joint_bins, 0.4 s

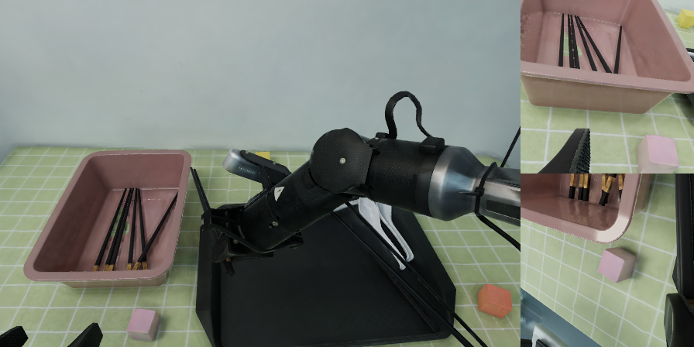R joints 43 105 -79 35 43 10, 277 72 158, 8 61 -79, 24 -78 -58, 14. L joints -7 3 0 -8 23 -9, 172 266 145, 91 -17 -38, -8 -97 25, 100. Camera 27 31 538, 73 -1 -69, -1 -100 0

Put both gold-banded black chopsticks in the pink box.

132 176 62 147 167 167 21 128 128 128 128 128 128 255
